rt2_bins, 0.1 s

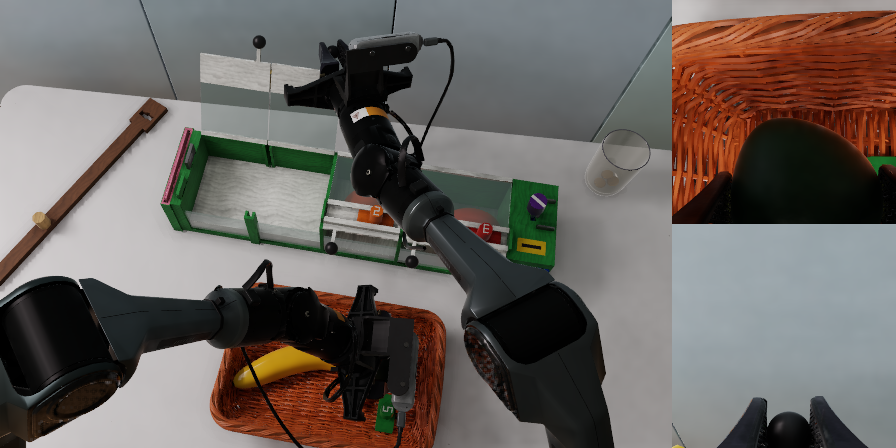R 592 41 215, 88 41 -23, 39 -91 -14, 18. L 226 -78 58, 4 -52 -86, -100 0 -5, 56. Camera 20 -35 939, 41 5 -91, 12 -99 0

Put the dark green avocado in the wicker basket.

0 128 128 128 128 128 128 227 128 128 126 128 128 128 146
